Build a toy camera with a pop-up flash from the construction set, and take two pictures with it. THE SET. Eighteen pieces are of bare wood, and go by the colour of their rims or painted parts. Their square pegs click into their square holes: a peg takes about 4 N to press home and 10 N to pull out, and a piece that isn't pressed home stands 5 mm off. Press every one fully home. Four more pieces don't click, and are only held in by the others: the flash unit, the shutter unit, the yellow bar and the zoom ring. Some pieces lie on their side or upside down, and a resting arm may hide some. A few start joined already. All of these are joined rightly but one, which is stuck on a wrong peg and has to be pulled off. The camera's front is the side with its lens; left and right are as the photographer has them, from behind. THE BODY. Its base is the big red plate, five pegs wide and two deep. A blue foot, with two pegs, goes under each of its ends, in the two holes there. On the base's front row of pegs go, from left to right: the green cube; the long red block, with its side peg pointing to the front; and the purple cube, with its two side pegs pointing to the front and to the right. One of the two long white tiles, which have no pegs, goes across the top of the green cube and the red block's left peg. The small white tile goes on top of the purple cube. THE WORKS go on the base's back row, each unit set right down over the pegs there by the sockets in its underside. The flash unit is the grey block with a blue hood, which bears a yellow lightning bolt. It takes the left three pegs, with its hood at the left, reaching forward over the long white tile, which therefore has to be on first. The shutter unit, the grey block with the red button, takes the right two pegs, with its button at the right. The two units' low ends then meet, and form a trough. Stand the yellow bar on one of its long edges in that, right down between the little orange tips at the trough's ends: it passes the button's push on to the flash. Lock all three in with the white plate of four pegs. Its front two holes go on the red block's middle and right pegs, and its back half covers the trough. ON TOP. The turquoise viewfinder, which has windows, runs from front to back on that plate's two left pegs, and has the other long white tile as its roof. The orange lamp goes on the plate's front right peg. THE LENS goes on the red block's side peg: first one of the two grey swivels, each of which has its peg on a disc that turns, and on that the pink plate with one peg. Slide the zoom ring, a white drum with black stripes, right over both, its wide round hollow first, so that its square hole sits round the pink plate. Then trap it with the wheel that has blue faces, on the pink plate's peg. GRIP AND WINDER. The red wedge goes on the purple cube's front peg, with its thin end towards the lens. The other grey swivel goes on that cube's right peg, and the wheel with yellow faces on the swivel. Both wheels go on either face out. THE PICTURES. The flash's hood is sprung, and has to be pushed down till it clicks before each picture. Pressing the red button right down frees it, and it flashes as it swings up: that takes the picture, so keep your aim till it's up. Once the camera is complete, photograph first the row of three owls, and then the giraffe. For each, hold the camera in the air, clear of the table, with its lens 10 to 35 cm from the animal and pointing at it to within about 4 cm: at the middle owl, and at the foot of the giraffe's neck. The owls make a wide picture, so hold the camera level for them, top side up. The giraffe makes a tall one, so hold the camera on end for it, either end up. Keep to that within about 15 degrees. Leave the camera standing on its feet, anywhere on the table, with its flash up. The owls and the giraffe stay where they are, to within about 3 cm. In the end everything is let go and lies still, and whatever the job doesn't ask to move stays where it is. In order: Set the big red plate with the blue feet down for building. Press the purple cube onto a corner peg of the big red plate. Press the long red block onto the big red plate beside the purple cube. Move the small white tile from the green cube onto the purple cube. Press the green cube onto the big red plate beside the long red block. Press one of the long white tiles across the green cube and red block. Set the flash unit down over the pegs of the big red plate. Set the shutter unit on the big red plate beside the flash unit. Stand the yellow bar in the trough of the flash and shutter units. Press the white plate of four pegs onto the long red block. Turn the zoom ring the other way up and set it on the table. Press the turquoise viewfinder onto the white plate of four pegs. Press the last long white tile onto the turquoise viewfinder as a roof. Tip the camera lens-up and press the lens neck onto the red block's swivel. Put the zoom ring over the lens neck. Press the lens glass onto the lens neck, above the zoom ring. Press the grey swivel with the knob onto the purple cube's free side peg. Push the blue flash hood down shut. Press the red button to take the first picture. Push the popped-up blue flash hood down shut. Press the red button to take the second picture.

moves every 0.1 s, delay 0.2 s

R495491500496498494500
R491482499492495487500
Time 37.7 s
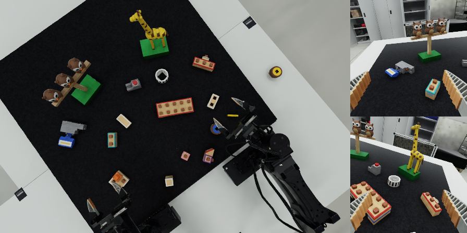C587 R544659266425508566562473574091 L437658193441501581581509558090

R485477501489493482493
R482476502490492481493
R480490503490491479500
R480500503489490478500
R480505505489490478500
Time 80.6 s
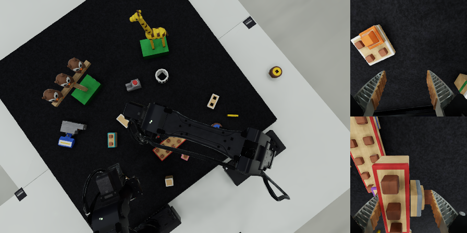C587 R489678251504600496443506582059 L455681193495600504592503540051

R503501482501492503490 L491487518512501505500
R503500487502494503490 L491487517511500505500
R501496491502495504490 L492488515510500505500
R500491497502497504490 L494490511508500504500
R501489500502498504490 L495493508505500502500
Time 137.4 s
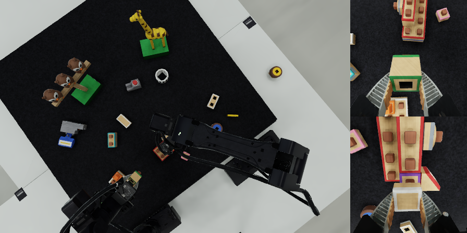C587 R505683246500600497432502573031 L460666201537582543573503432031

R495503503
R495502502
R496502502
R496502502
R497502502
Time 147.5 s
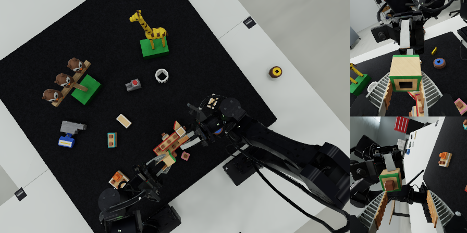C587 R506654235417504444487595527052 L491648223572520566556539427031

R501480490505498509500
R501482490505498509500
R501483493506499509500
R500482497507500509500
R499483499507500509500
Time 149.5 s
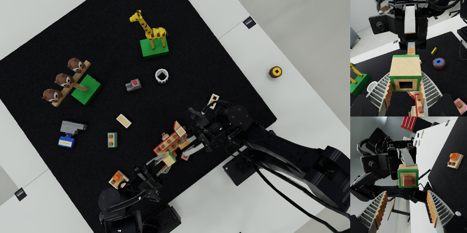C587 R507648231419499441478593529052 L491648223572520566556539427031

R487500499501496499500
R492504500499497498500
R495508497498499497500
R493507495498499497500
R489506492498499498500
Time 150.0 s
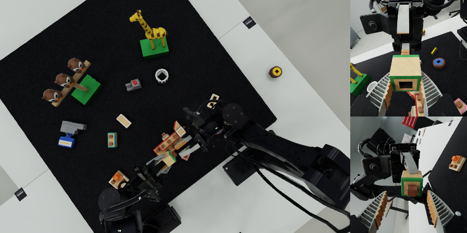C587 R503647231421500439475592531052 L491648223572520566556539427031

R487505492
R487505494
R490502498
R491501499
R491501499
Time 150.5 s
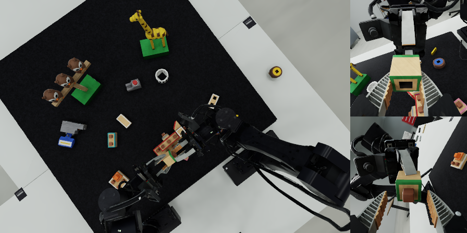C587 R500648227422500437476592530052 L491648223572520566556539427031

R491501497
R490502497
R491502497
R493502499
R495502501
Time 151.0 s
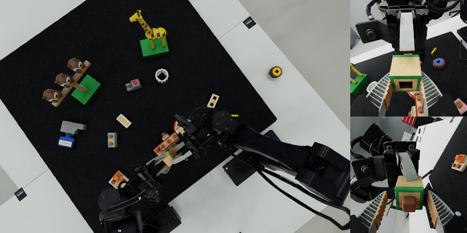C587 R497648225422500437476592531052 L491648223572520566556539427031

R496501502
R497502501
R498502501
R498502501
R498501501
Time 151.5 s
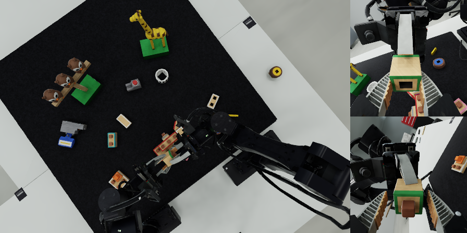C587 R496648225422500438476592531052 L491648223572520566556539427031

hold
hold
hold
hold
hold
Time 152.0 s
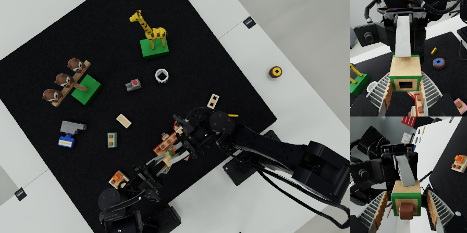C587 R496648225422500438477593530052 L491648223572520566556539427031

R500501499500500500460
R500501499500500500460
R500501499500500500478
R500501500500500500479
R500501499500500500479
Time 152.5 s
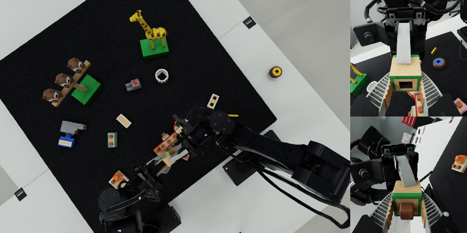C587 R496648225422500438477593530032 L491648223572520566556539427031

R500501499500500500479
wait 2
L500499500501501500514
L500499500501501500510
L500499500501501500508
R501501502
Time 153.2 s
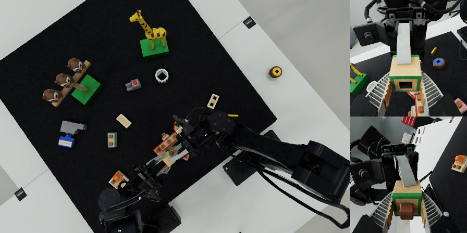C587 R496648225422500438476593530032 L491648223573520566556539426041

R501501502
R501501502
R501501502
hold
R505502503 L491498493
R509503506 L482496485
R508503505 L469495487495494500500
R506500501 L463494491490490501500
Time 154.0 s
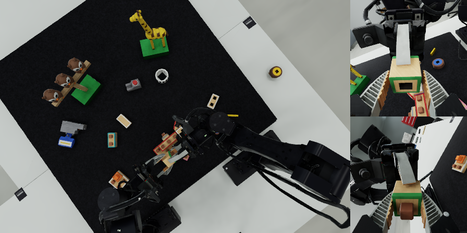C587 R496649225421500438477593530032 L490648222573520566555539427041

R504498498 L472497495489491500500
R491502506504501499490 L477504495487491499500
R479505515508504498490 L480510496484490498500
R467507523511506497490 L476509498483488498500
R473507520509506497490 L481507499487490499500
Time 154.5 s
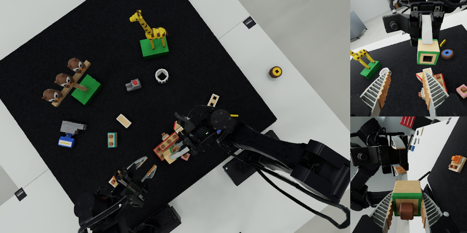C587 R496650228420501439478593531032 L477644221564525573563537432041

R472514516510506494490 L480508498487489499500
R469518513513505492490 L477510497485487499500
R464517513515505492490 L474507498485486499500
R462521510518504490490 L469507497483483500500
R464527507521503488490 L466509496480481499500
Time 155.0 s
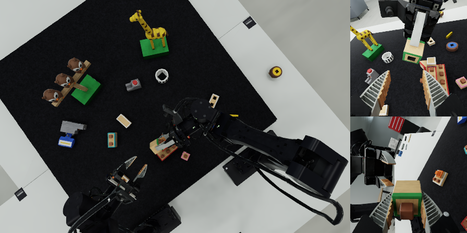C587 R484652235416512446484588544032 L469645221554535576572527436041

R467530503523500486490 L463510493478479499500
R473531501525499485490 L462511491477477498500
R481531498525496484490 L463512486476476497500
R487531495525494483490 L463512484476476496500
R493530493525492483490 L463511481476476496500
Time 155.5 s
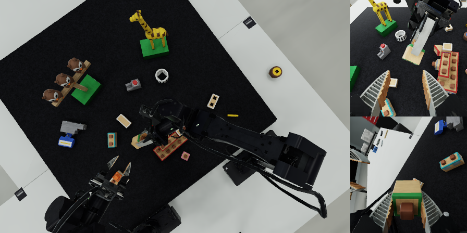C587 R469658238418535455495575566032 L456645221536550579584519449041

R498530491524490482490 L464511479476476496500
R503528490523489482490 L466511475476475497500
R506526490523487483490 L467510472476475497500
R510524490522486483490 L468509469476475497500
R512522490521484483490 L469508467477475497500
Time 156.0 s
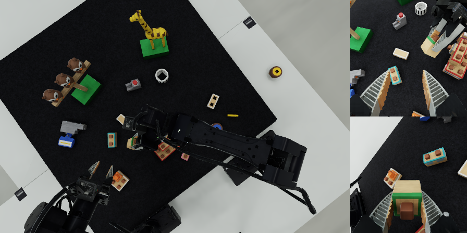C587 R463666236431561462499552585032 L442645216516567572595509471041

R515519489520483483490 L480509473482481497500
R518518489520482483490 L491509480487487497500
R521516489519482483490 L498508486491492497500
R522515490518481483490 L499506490494495497500
R524513491517480483490 L499504492496496497500
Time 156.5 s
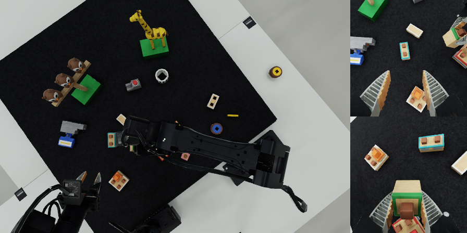C587 R464671232449580469488529595032 L433646209502579561599505490041

R525511491517479483490 L499503493496496498500
R528510491516479482490 L499501495497497498500
R529508491515478482490 L500500497
R530507492514478482490
R531507493514478482490
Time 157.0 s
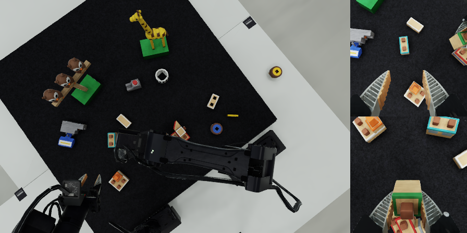C587 R468673229468592479469511594032 L433646207501582557600503493041

R532506494513477481490
R532506494513477481490
R532509496511478481490
R532513496510479482490
R526510498507485486490
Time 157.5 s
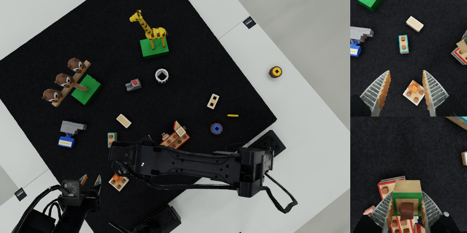C587 R473675227487599490446501584032 L433647207502582557600502494041

R520506499504491490490
R515502499502495492490
R514502498500497493490
R513508497500498493490
R512513496499498493490
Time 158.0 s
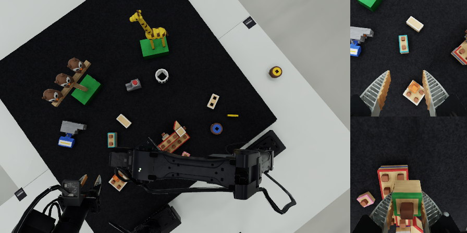C587 R477677227496600497435499576032 L433647207502582557600502494041

R511517496499499494490
R510518496499499494490
R507516496499499496490
R503513495499499497490
R503513494499499497490
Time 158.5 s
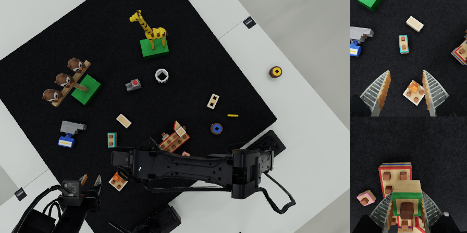C587 R479681227499600498435501576032 L433647207502582557600502494041

R502513494499499497490
R503514494499499497490
R505512495499500496490
R506509495499500496490
R506506496499500497490
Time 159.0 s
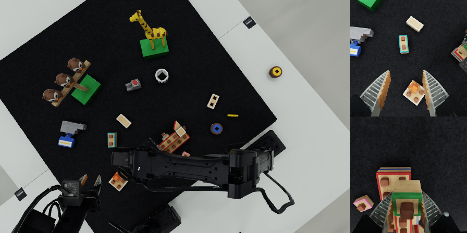C587 R478684226499600498434501575032 L433647207502582557600502494041

R506505496499500497490
R507505496499500496490
R507504496499500496490
R507504496499500496490
R506503497499500497490
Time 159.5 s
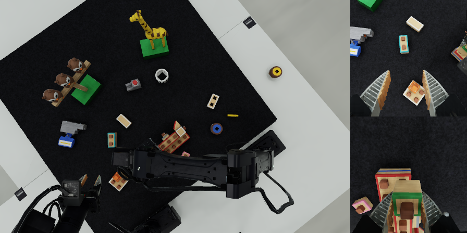C587 R477685226499600498434501575032 L433647207502582557600502494041

R505502498
R504501499
R502500499
hold
hold
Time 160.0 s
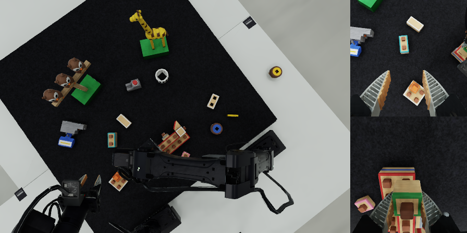C587 R479686225501600497434503575032 L433647207501582557600502494041

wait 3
R500503500500501499490
R501506501
R501508501499502498490
R501507501
R500507501
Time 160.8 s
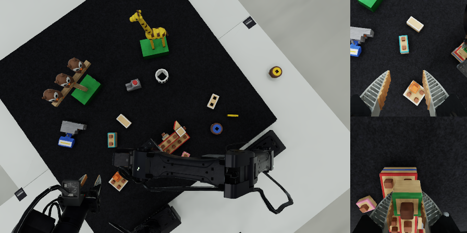C587 R479687225503600497434504575032 L433647207501582557600502494041

R500508503
R500506503
R498504503
R496502503
R495501503
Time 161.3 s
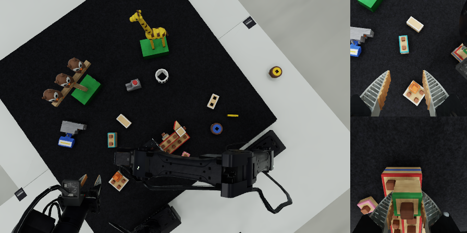C587 R481689224506600496435507576032 L433646207502582557600502494041

R496501503
R496501503
R497501502
R498500502
hold
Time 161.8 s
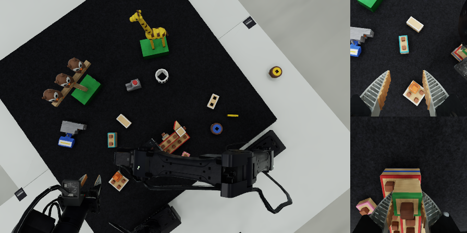C587 R480689224504600496435506576032 L433646207502582557600502494041

hold
hold
R501501502
R501501504
R501501503
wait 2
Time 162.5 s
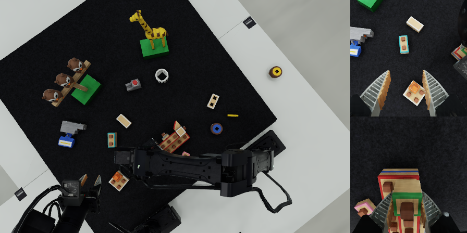C587 R480690225504600496435506576032 L433646207502582557600502494041

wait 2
R500502499
R501504499500500499490
R501505500
R501505500
R501505500500500498490
R500503499
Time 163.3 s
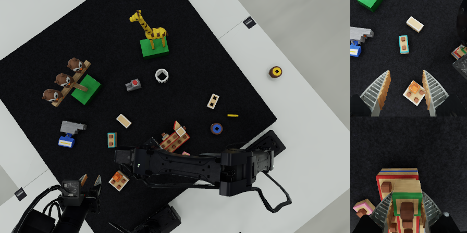C587 R480691225504600496436506576032 L433647207502582557600502494041

R499503500500499500490
R499500500500499502490
hold
hold
hold
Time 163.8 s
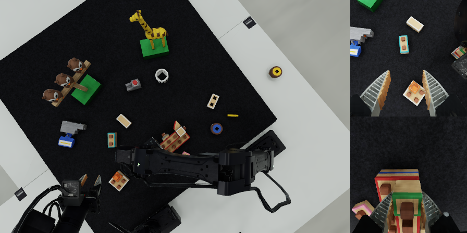C587 R480692225505600495436507576032 L433647207502582557600502494041

R499498500
R499498500
R499497500
R499497500
R499497500
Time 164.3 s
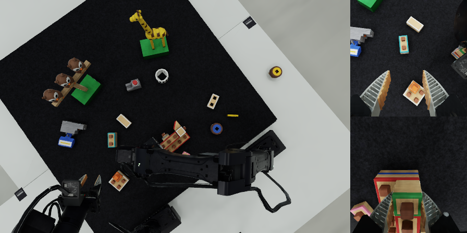C587 R480693225504600496435506576032 L433647207502582557600502494041

R499498500
R499498500
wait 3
R502505500501500499490
R504510500501500497490
R504510500501500497490
R506513501501500496490
R508515502501500495490
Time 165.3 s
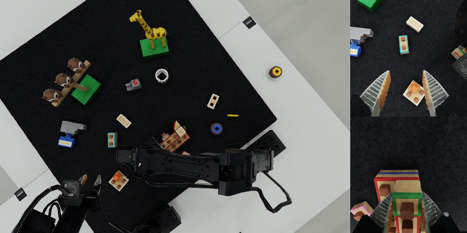C587 R480693225504600495435506576032 L433647207502582557600502494041

R508516502501500494490
R508515502501500494490
R508514501501500494490
R505509501501500496490
R502503501501500498490
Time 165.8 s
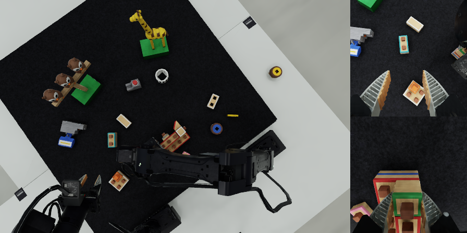C587 R480693225504600496435506576032 L433647207502582557600502494041

R503504501
R503504501
R503504501
R503504502
R503504501
R503504501
R503504502
R503504502
R503504501
R503504501
R502503500
R502503500
R502503500
R502503500
R501501500500500500490
R500498500500500501490
R500499500500500501514
R500500500500500501510
R500500500500500501508
R498497500
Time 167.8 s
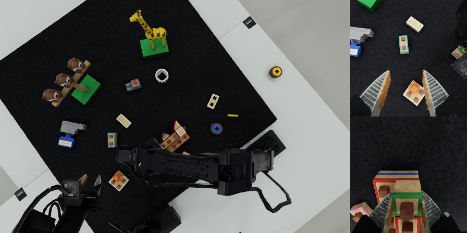C587 R481694226504600496435506576038 L433647207502582557600502494041

R497486499499500503500
R496476499499500503500
R496468499499500503500
R494460500499500504500
R487462504501507507500
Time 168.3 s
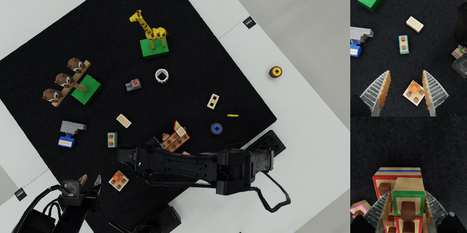C587 R482694226507600497435507576041 L433647207502582557600502494041

R482466509503514509500
R477474512504520511511
R474479514505524512511
R473485516505526513506
R469489518505527514500
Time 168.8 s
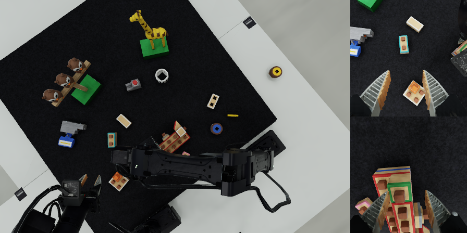C587 R478686227503600499443503582049 L433647207502582557600502494041

R467493518504527515500
R465495519504527516500
R465495519503526517500
R464495519503526518500
R464494519503526518500
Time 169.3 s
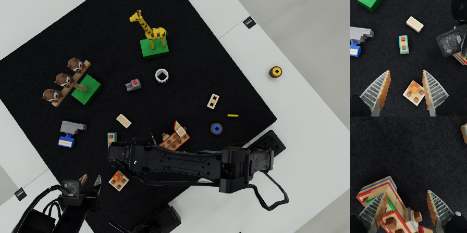C587 R472687233494600505471493595052 L433647207502582557600502494041

R465496519503527518500
R466497519502527518500
R466496520502527518500
R467495521501527518500
R468495521501526519500
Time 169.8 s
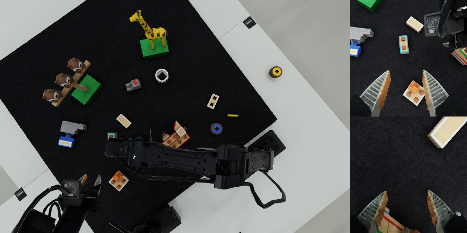C587 R465689239484598512501488599052 L433647207502582557600502494041

R467494522501526520500
R467493522501526520500
R469496522501526520500
R470499522500526520500
R471499522500524520500
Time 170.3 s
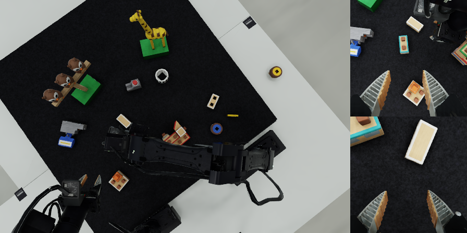C587 R458692245475595519532489594052 L433647207502582557600502494041

R472498521500522519500
R474496519500519517500
R479493514500514514500
R481493511501510512500
R482492510501508511500
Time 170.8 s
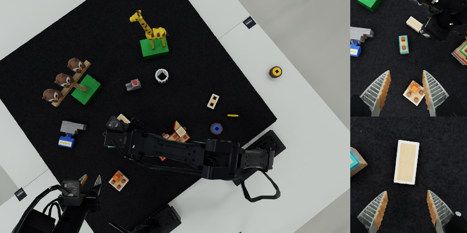C587 R453697250468591526556496583052 L433647207502582557600502494040

R483493510502507510500
R484495511502506510500
R483494511502506510500
R483494511501506510500
R485493509501505509500
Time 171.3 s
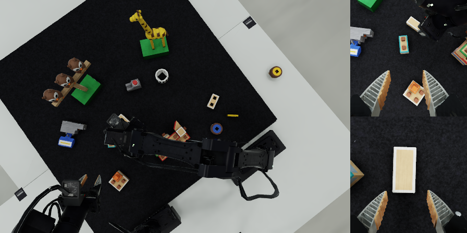C587 R451699252466590528562499579052 L433647207502582557600502494040

R486491508502504508500
R487487507502503508500
R487486506502502508500
R487486506502502508500
R487486506502502508500
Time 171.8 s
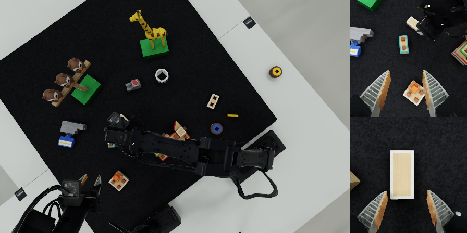C587 R450701253466590528564500577052 L433647207502582557600502494040

R490487505502502506500
R493489504501501505500
R495491502501500503500
R497492501
R498493500
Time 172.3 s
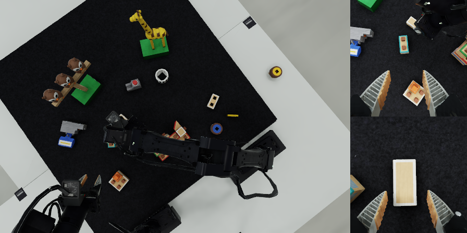C587 R448700254462587530565503576052 L433647207502582557600502494040

R499494500
R499494500
R499494500
R499494500
R499494500
R499494500
R499495500
R499496500
R500497500
R500499499
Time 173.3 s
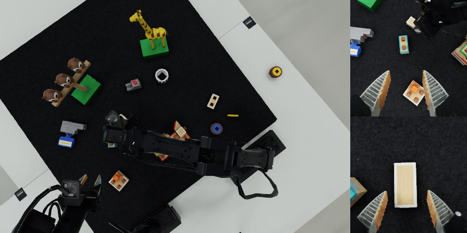C587 R447699254461587531565503576052 L433647207502582557600502494040

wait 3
R497500501501500501500
R494500502
R494500502
R495501502
R499511502
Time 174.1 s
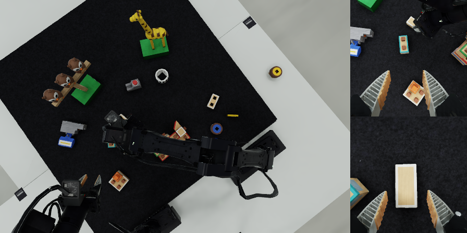C587 R447697255460586531565503576052 L433647207502582557600502494040

R500517502
R499520503
R499522503
R498525503
R498528503
R498530503
